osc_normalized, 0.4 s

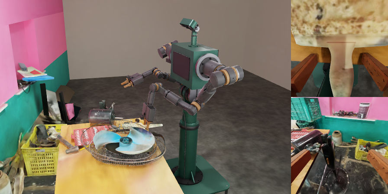R 355 -423 216, 94 1 -34, 0 -100 -3, 72. L 300 -71 18, 18 0 -98, -4 -100 -1, 57. Camera 942 1678 911, -32 -88 -34, -94 34 0

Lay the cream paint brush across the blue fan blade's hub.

[0.000, 0.000, 0.000, 0.000, 0.000, 0.000, -1.00, -0.007, 0.001, -0.014, 0.000, 0.003, 0.007, 0.43]
